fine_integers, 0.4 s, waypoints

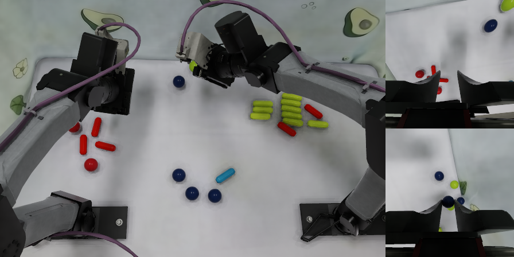R 354 6 87, 37 58 -72, 93 -26 27, 33. L 267 227 93, 45 -9 -89, -17 -99 2, 46. Camera -52 54 819, 33 -1 -94, -1 -100 0
35432,603,8748,-20857,-17551,-10470,3277,26703,22697,9335,29882,-2501,7259,4627

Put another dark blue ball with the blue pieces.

18554,2400,9584,-20462,-15639,-9369,0,33598,12094,8998,26690,-5726,11709,4726
